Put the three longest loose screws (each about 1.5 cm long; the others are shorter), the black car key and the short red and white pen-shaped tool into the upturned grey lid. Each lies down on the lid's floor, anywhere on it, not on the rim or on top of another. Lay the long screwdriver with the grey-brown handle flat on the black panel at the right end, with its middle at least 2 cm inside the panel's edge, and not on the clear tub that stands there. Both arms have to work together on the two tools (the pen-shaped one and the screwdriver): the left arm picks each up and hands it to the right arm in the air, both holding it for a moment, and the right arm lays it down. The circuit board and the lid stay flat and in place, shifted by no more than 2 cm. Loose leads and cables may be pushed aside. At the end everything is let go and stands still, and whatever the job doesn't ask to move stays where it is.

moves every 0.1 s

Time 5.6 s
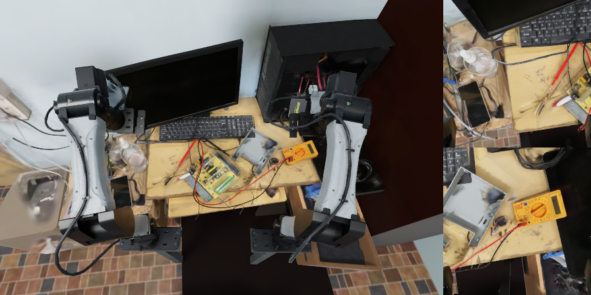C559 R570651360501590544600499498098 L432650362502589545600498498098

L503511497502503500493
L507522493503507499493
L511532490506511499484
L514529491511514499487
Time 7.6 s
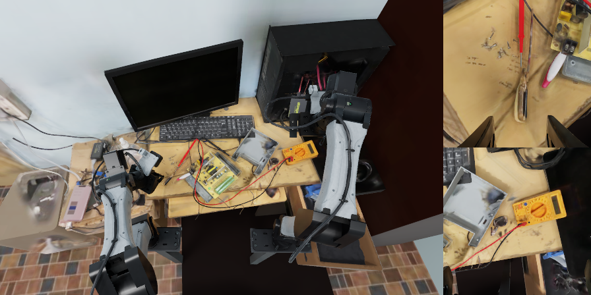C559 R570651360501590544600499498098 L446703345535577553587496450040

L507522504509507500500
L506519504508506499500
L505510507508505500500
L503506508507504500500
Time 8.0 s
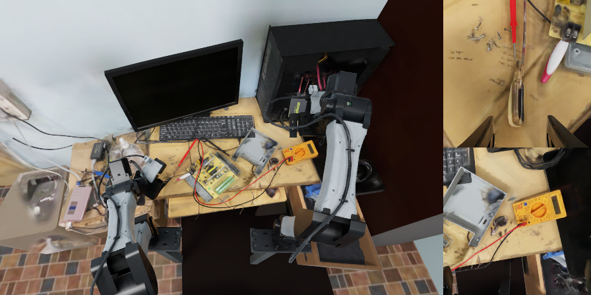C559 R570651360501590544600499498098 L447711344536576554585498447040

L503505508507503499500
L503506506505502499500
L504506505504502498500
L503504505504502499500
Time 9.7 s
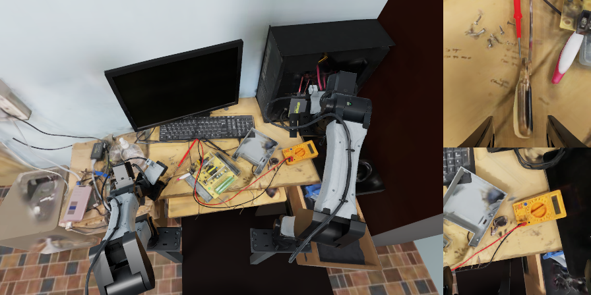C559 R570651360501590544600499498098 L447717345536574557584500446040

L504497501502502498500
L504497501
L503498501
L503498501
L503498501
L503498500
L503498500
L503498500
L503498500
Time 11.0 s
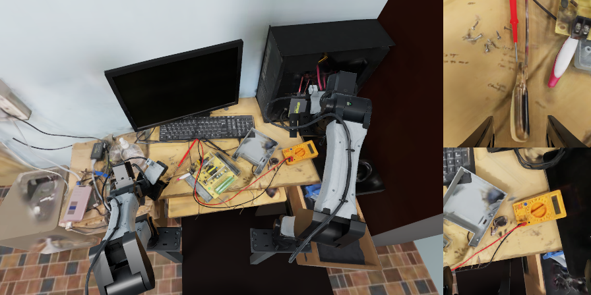C559 R570651360501590544600499498098 L448716346538573557583499445040

hold
hold
L501506502
L502511504
L502514505
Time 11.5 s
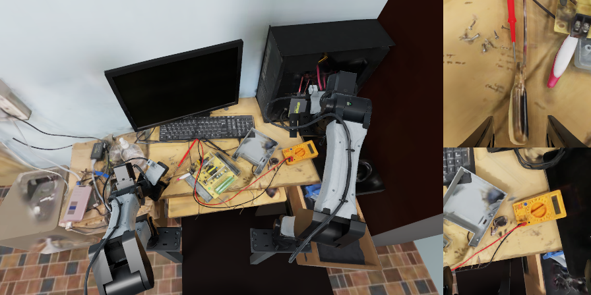C559 R570651360501590544600499498098 L448718346539572557583500444040

L501509506
L498506508
L497504509502498501500
L497507507
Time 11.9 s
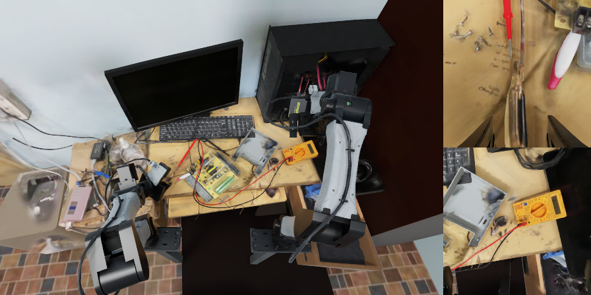C559 R570651360501590544600499498098 L449721346540572556582498443040

L497508505
L497508505
L497507505501498502500
L497504505
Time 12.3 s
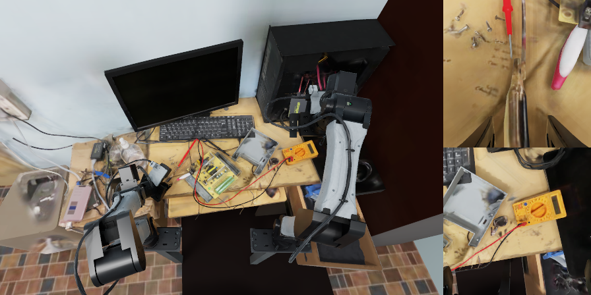C559 R570651360501590544600499498098 L450724347541572556582498443040

L497503503500497502500
L496503502499497501500
L496503501499497501500
L496503501498497501500
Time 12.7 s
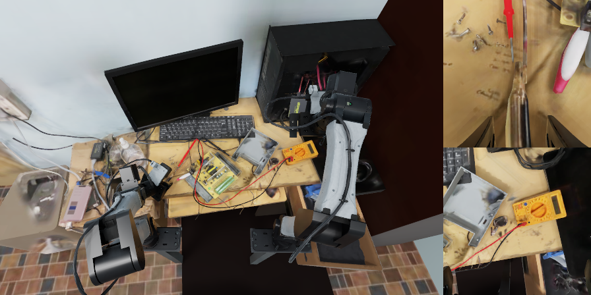C559 R570651360501590544600499498098 L450724348540571557582499443040

L497503500498497501500
L496503500498497501500
L497503500498497501500
L497503500498498501500
L496503500498498501500
L496503500498498501500
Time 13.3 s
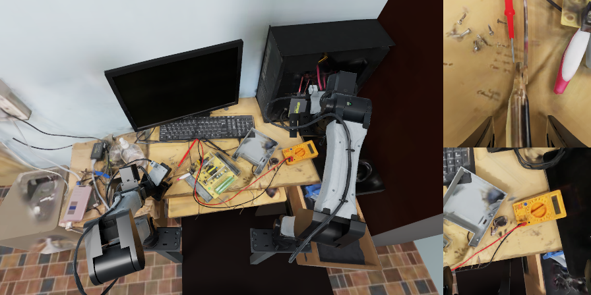C559 R570651360501590544600499498098 L450724348540571557582499443040

L497503500498498501500
L497503499498498501500
L497503499498498501500
L497503499498498501500
L497503499498498501500
L497503499498498501500
L497503499498498501500
L497503499498498501500
L497503499498498501500
L497503499498498501500
L497503499498498501500
L497503499498498501500
L498502499
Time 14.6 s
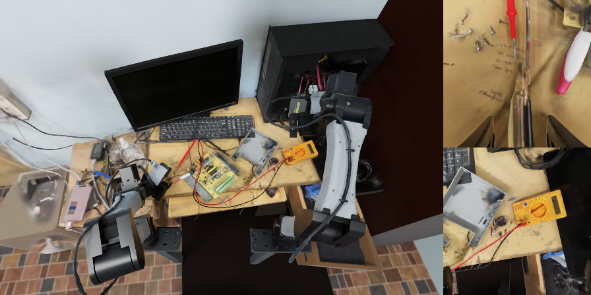C559 R570651360501590544600499498098 L449724348540571558583499444040

L498502499
L498502498
L499502498
L499503498
L499504498
L499504498498499501460
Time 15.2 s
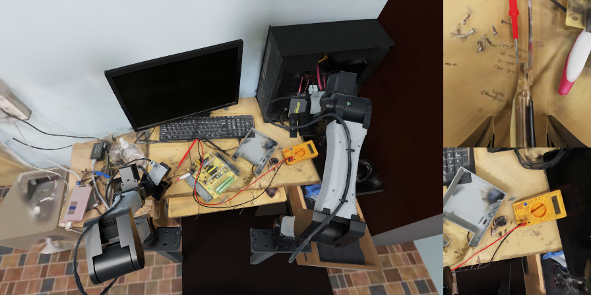C559 R570651360501590544600499498098 L449724349539571558583500444029

L499504498498499501460
L501504496497500500482
L502504495497500499487
L502504495498501499487
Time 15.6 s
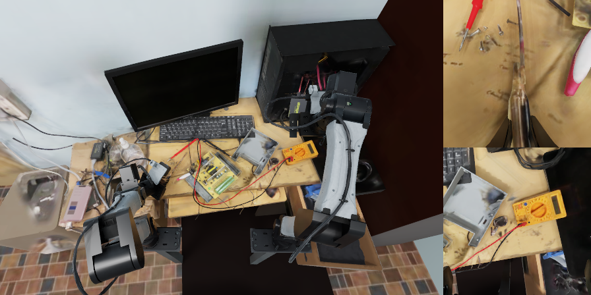C559 R570651360501590544600499498098 L448724349538571559584501445013

L502504495498501499487
R495503501499503502500 L501495494
R489507502497506504500 L501486492
R479513504495511507491 L501472492
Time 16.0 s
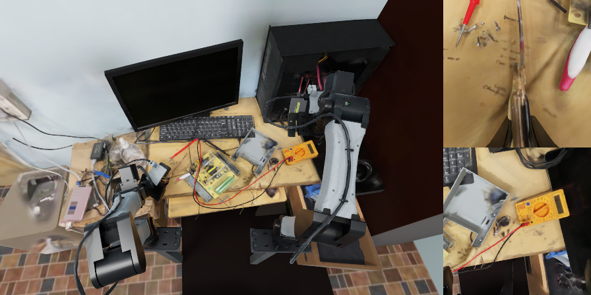C559 R568652360500590543600501496096 L448723347538573557584499446013

R473519505492515510491 L500460496
R472523506491519511489 L502451499
R473523507491521512493 L504451497
R479518506493519510500 L506461495498502498490
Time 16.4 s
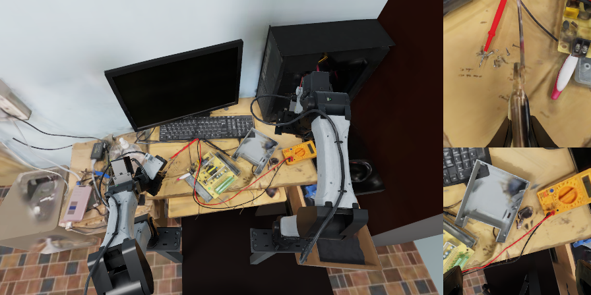C559 R558658361495593536598511483084 L447709348537572559584501446013

R478517507493520510493 L510462496498503499490
R475518508493521510493 L514460497499504500490
R479516507494517508500 L513464499500504500490
R477518507493518509493 L520467504503506502490
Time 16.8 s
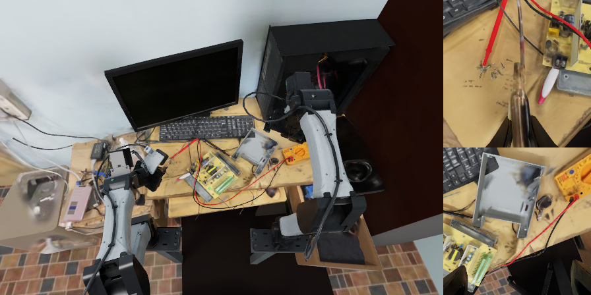C559 R550662363492595530593518467075 L450699348537574556582502443013

R475519508493520510493 L528472506503508504490
R478516506494516509500 L524478506503507504490
R477518507493517509493 L525478512506507505490
R475517507493518510493 L527481515507507507490
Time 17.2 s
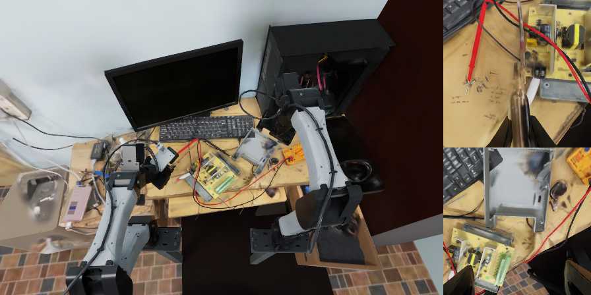C559 R544667365489596526585523452066 L459696348539576551575506434013

R476516506494515509500 L528482515507508506490
R474518506493516510493 L530479521509507506490
R473518506493517511493 L531478525511507507490
R475516506493515510500 L531477523511508506490
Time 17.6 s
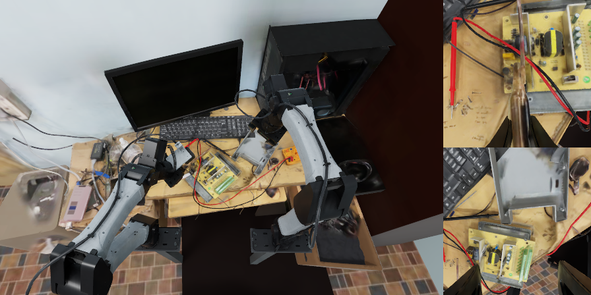C559 R536671367483596523575527439057 L470696349538580546564512424013

R473518506492516510493 L534476525512508505490
R472518507492517511493 L535475526512508505490
R474517505493515510500 L534477524511507504490
R472519504492517511493 L536476523511508503490
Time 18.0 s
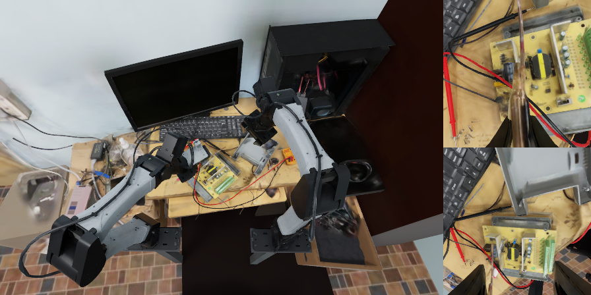C559 R528676369477595519562530428049 L480694352536582545555521419013

R469519504491519512493 L536476523511508503490
R463523501492515510495 L531477520511507501490
R461525498494511507500 L523479517510506500490
R463524496496508505500 L514480514509504499490
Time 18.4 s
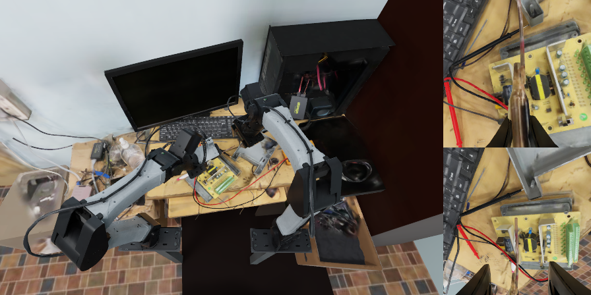C559 R518682368471594516551529419043 L487693355535582546548526416013

R470520497498506503500 L511481512508503498490
R477518499499505502500 L511481511507503497490
R482516499499504501500 L510482509507503497490
R486515499499503500500 L510483509506503496490
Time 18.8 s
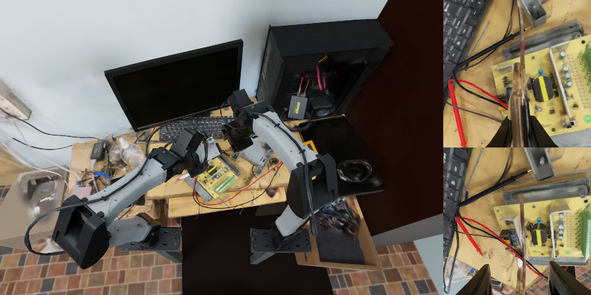C559 R510687367469594516548530417043 L488693356534582547548528417013

R489514500 L510482509506503496490
R493514501 L510482509506503496490
R495514501 L510482509506503496490
R496514501 L509483508506503496490
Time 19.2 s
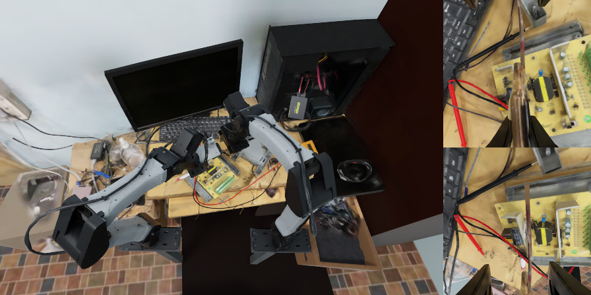C559 R507689367468593517546531417043 L488693356534582547548528417013

R496515500 L509483508506503496490
R497514500 L509483508506503496490
R499512500 L509483508506503496490
R500509501 L509483508506503496490
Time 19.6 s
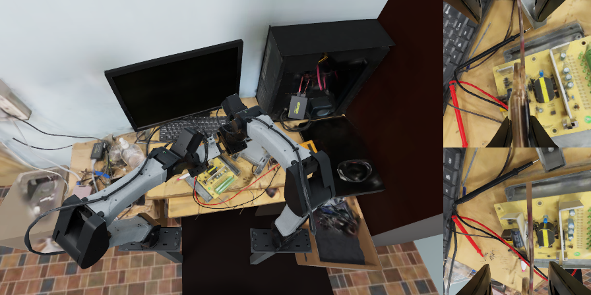C559 R506691367468593517546531417043 L488692357534581547547529417013

R500508500 L509484507505502496490
R501508499 L507488505504502497490
R501507499 L505493502502501498490
R502508499 L503497500
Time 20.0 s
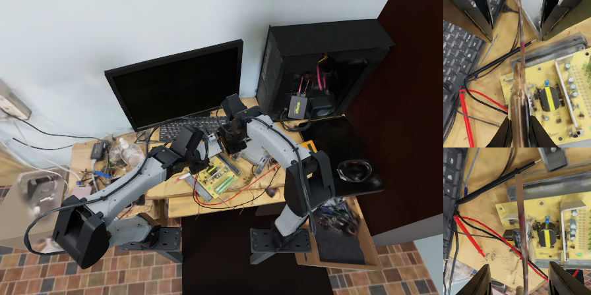C559 R506691367468593517546531417043 L490689358536579550547531417013

R502508499 L503497499
R502507499 L503497499
R502507499 L503497499
R502507499 L502497499
R502507499 L502497500
R502508499 L502497500
R501507498 L502497500
R501504498 L502498500
R501503498 L502498500
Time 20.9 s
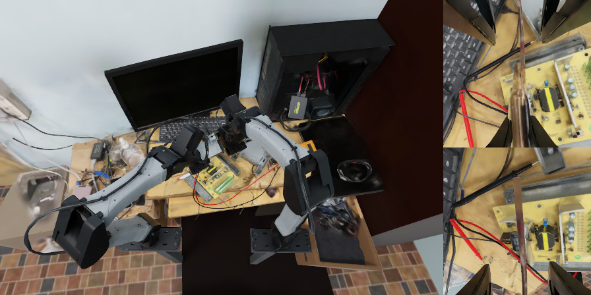C559 R506692367469594517546530417043 L490689358537579550547531417013

R501502499 L502498500
R501502499 L502498499
R501502499 L502498499
R501502499 L502498499
R501502499 L501498500
R501502499 L501498500
R501502499 L501498500
R501502499 L501498500
R500502499 L501498500
L501498500
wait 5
L500500500
R500500500500500500460
R500500500500500500460
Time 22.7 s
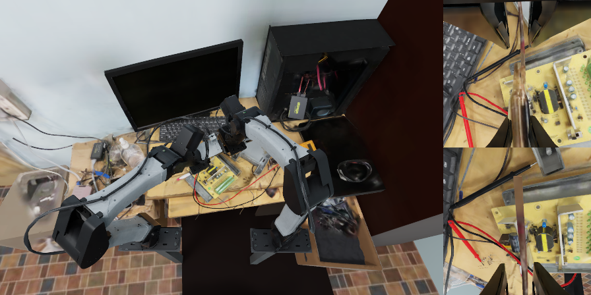C559 R506693367470594517546529416012 L490689358538578550546530417013

R500500499500500500480
R501500499
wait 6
L500500500500500500523
L500500500500500500523
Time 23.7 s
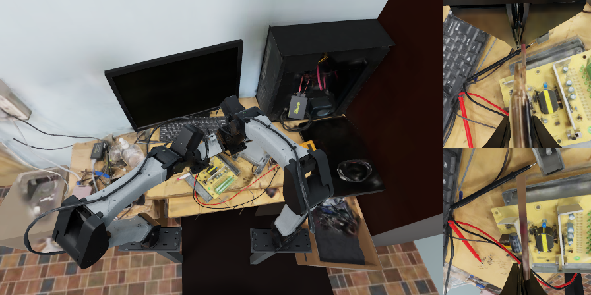C559 R506693367470594516546529416002 L491688358538578550547531417025

L500500500500500500519
R499497501 L499503499
R499497501 L498504498
R499497501 L498504498
R499497501 L497498495
R499497501 L496492492
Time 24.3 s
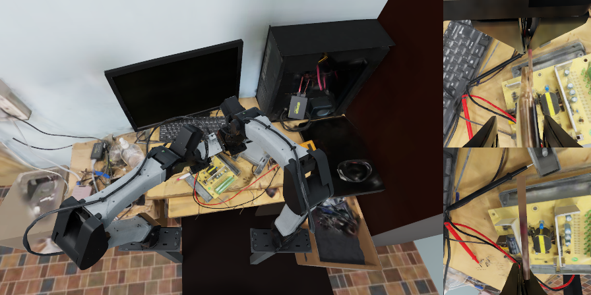C559 R506694367471594516546528416002 L491687358539577551547531417035

R511496506 L492490489
R522494510 L489491487
R535493512 L486498486496500501500
R541492513501497499499 L484504486495501500500
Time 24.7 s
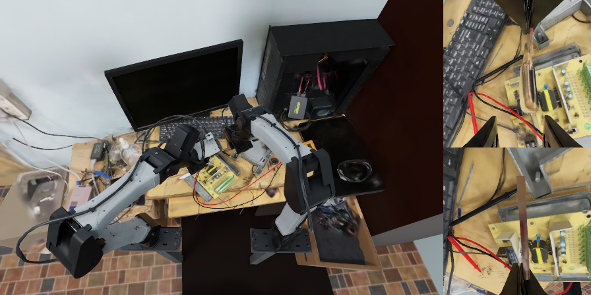C559 R514694370473595516544527414002 L489682356541575553547532418035

R542491511502494499499 L483508487494501498500
R541490507502491498499 L480511487493502498500
R541489506503489497499 L480516485492503498500
R541488506503488496499 L480517484491504498500
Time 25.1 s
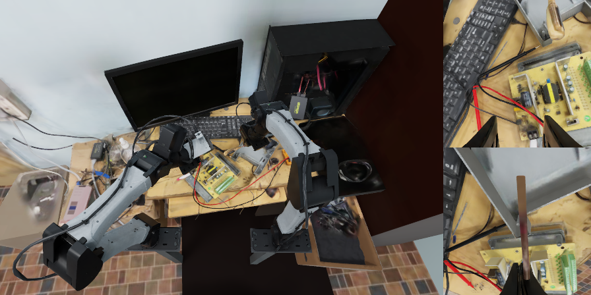C559 R529694372476596514547525415002 L483680355544572553550529418035

R528488504503489497499 L487517485492504499500
R529489504503489497499 L488518485492504498500
R533492504503489495499 L487520485492505497500
R541493505503489494499 L482522486491504496500
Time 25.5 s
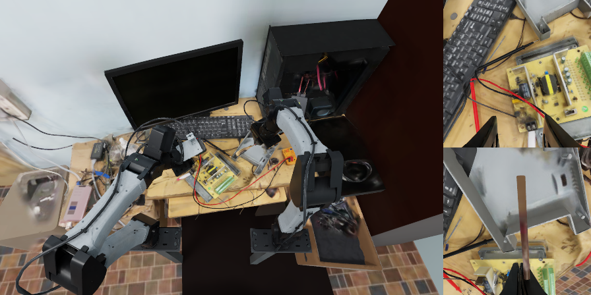C559 R539693373478597514554524420002 L478681354547572551551525418035

R532494504502492496499 L487519487492505497500
R532495505502491495499 L490519486492506496500
R535496505501490494499 L490521485492506494500
R542496507501489493499 L485524485492505493500
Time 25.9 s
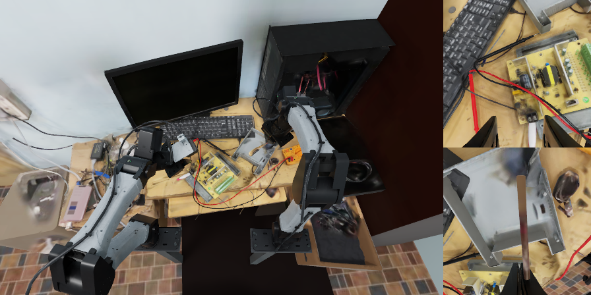C559 R550691374482597515560523423002 L473684354551570549551521417035

R535498505501492494499 L491521485492506495500
R534499504500491494499 L493518485493507494500
R536499504500490494499 L494517485493507493500
R542498507501489493499 L488521485491505492500
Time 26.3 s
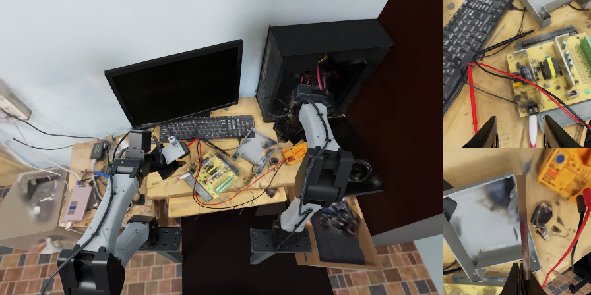C559 R562691375487598514565519427002 L468686353555568548551518416035

R535499505501492495499 L494520484491506493500
R534499505500491494499 L496521484491507492496
R536499505500490494499 L497521484492507491500
R543498508501490493499 L494523484491506490500
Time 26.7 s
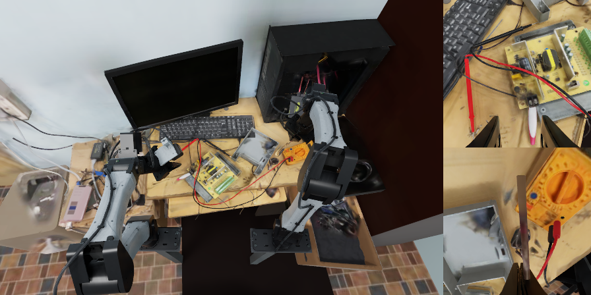C559 R574691376492599515570516431002 L464689352559567545550513415032

R536499505501492494499 L498519484492505491500
R535499504500491494499 L500519484492506492500
R536498505500490494499 L500520484493505492500
R543498508501490493499 L497524485492504492500
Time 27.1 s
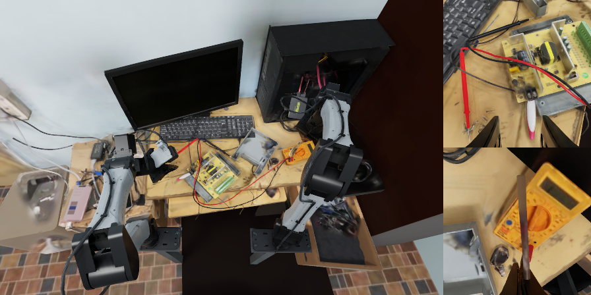C559 R585691377497599515575512435002 L461693352563565543549509413032

R536499505500492495499 L499520485492504492500
R536500505500492494499 L501519486493504492500
R537500506500490494499 L503520486494504492500
R544500507501490493499 L502524486493503491500
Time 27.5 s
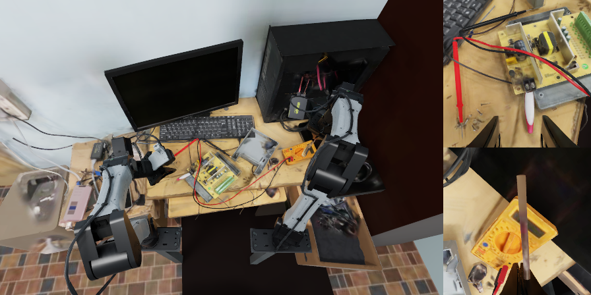C559 R597691378502599515579508439002 L459698351565564540548506412032

R536500505500492494499 L503520487494503492500
R535506507499491495499 L504519490495502493500
R535510510498490495499 L506520491497502494500
R541515512497489496499 L506525491496502494500
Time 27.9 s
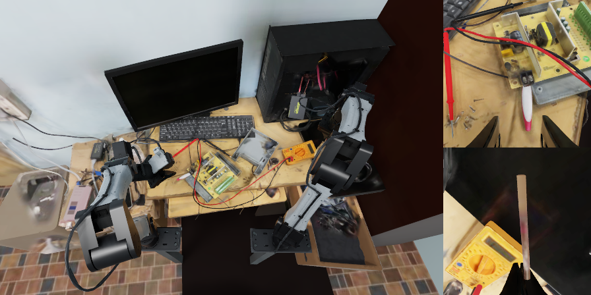C559 R608693380505599514583504445002 L459703350567564538547504412032

R533512507498492497499 L506521491495501494500
R526519507495492500499 L505519492496501495500
R519526508491492503499 L505519493497501495500
R520533511489492505499 L506522492496501495500
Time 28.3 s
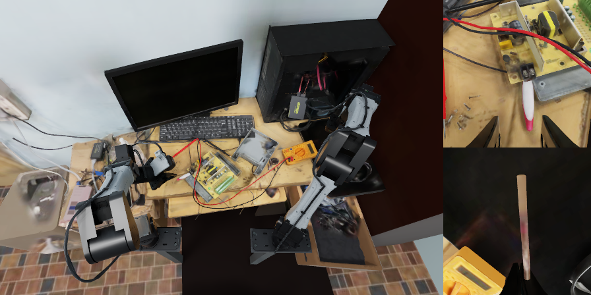C559 R617699384505599510587501450002 L459709351567564538546505411032

R514530505490494505499 L506519491495501494500
R509526498490495505499 L506516491496500495500
R506519496492496504499 L507515491496500495500
R506516500493496504499 L507516490495501494500
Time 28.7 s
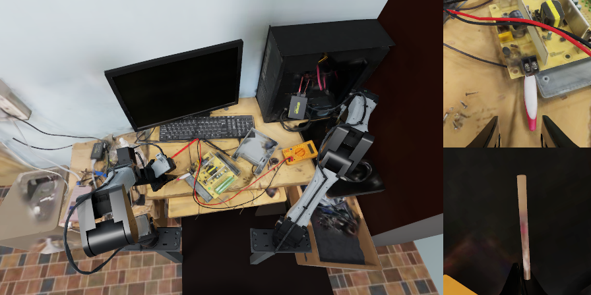C559 R620708386501600502589500453002 L459713351567563539546506412032

R505518499493496504499 L507515490494500494500
R504516497494497504499 L507512490494500494500
R502513494495498503499 L508510488494501494500
R502511494497499503499 L508510488493500494500
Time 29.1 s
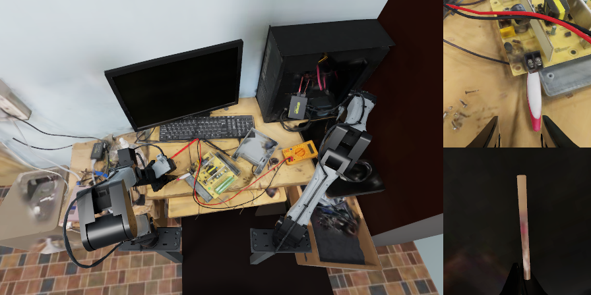C559 R621712387499600498589500455002 L459715352567563540546507412032

R502511495498499502499 L509512487493500494500
R502513496 L509512487493500494500
R502516496 L509513487492501494500
R502516496 L509511487492501494500
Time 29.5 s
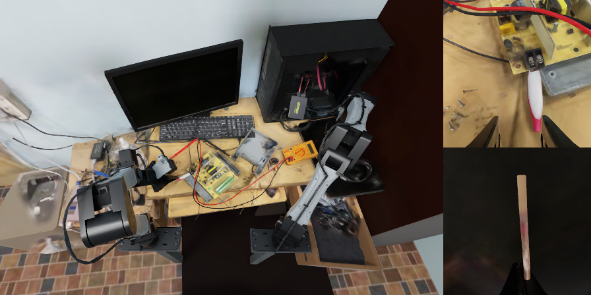C559 R621713386499600498590500456002 L459716352567563540547507412032

R502514496 L508509486492501494500
R502512497 L508507486493500494500
R502509497 L508507486493500494500
R502509497 L508507485493500494500
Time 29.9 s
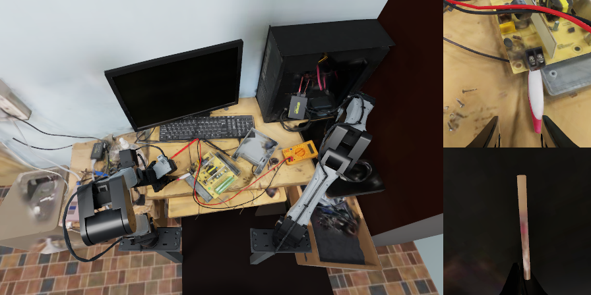C559 R621714386499600498590500456002 L459717352567563540547507412032

R502509496 L508507485492500494500
R502509496 L508507486492501494500
R502509496 L508506486492501494500
R502509496 L508506486492501494500
R501509496 L508506486493501494500
R502509496 L508506486493501494500
R501508496 L508506486493501494500
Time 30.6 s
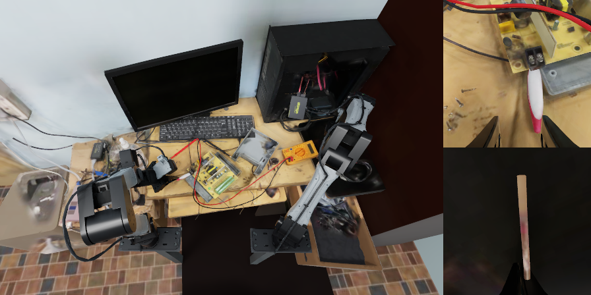C559 R621715386498600497590500456002 L459717352567563540547507412032

R501507497 L508506486493501494500
R500506497 L508506486493501494500
R500506497 L507505487493500495500
R500506497 L506503489494500496500
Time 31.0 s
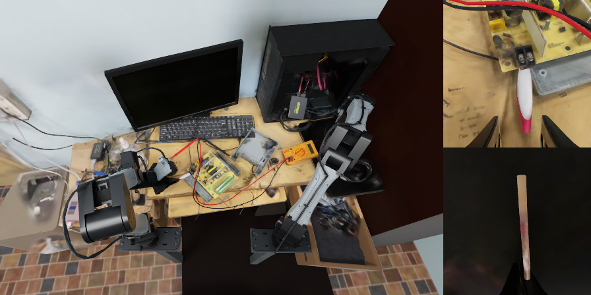C559 R621715386498600497590500456002 L460718350569562537546502411032

R500505498 L503501494497500497500
R500505498 L502501496
R500505498 L502501497
R500504498 L502501497
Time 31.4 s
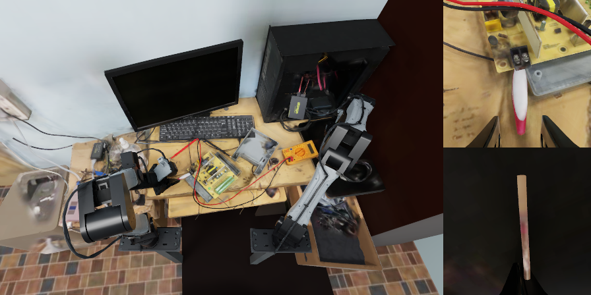C559 R621716386498600497590500456002 L461718349570562536546500411032

R500504498 L501501497
R500503498 L501501497
R500503498 L501501497
R500504498 L502501497
R500503498 L501501497
R500503498 L501501497
R500503498 L505504501498498500500
R500504498 L509506504498497500500
R500503498 L510508507499496500500
R500503498 L504506509499496501500
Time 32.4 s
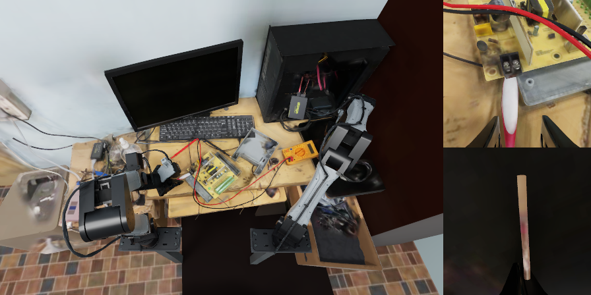C559 R621716386498600497590500456002 L464720349571561535546498411032

R499503499 L499506510500495502500
R499503499 L498508509500496502500
R499503499 L498509506500497502500
R499503499 L498511505500498502500
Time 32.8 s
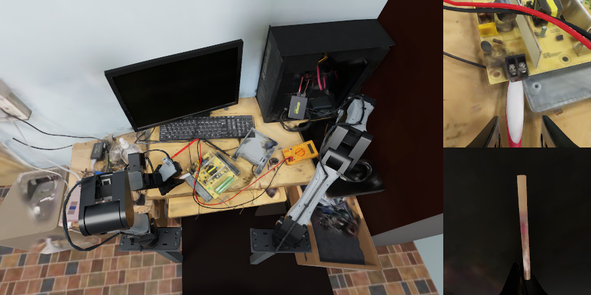C559 R621716386498600497590500456002 L465721350571560537548497412032

R499503499 L498511505500498503500
R499502499 L498510505500498503500
R499502499 L498507504501498503500
L497505504501498503500
